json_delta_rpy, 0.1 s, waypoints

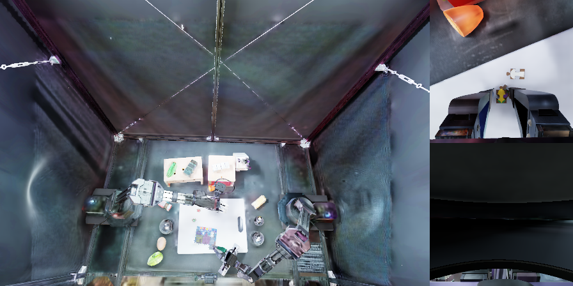R -189 -23 20, 53 78 -34, -83 56 -1, 0. L 18 -12 21, 14 -5 -99, -34 -94 0, 19. Camera -205 19 1252, 44 -2 -90, 2 -100 4

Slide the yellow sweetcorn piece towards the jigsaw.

{"right": {"position": {"x": 1.4, "y": -1.9, "z": -4.5}, "rotation": {"roll": -0.7, "pitch": 0.2, "yaw": -0.3}}, "left": {"position": {"x": -0.8, "y": 0.9, "z": -2.1}, "rotation": {"roll": 0.3, "pitch": 0.0, "yaw": 0.1}, "grip": 0.10}}
